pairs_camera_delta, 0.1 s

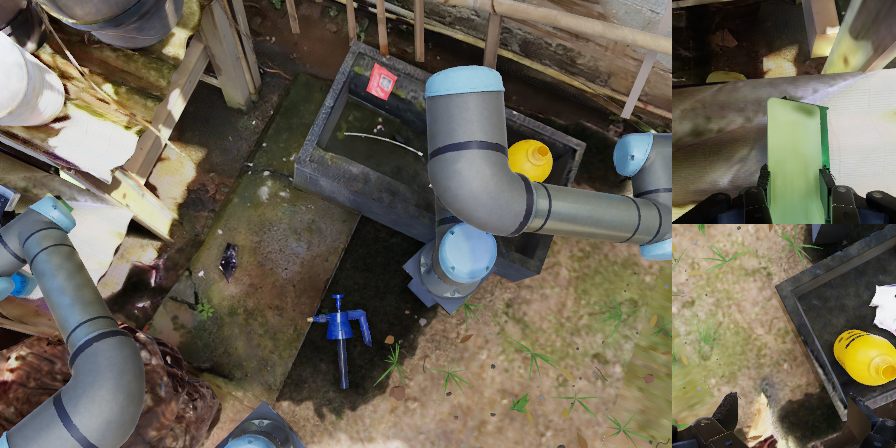R 657 -59 1307, 0 23 97, -62 -76 18, 88. L -658 1 1323, 14 -4 99, 88 47 -11, 40. Camera 1727, 0 -23 -97

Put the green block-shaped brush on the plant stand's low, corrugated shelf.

R: position x=+0 y=+0 z=+0 rotation rx=-0.1 ry=-0.1 rz=+0.0 | L: position x=+0 y=+5 z=+19 rotation rx=-0.1 ry=-0.1 rz=-0.3 grip=-40
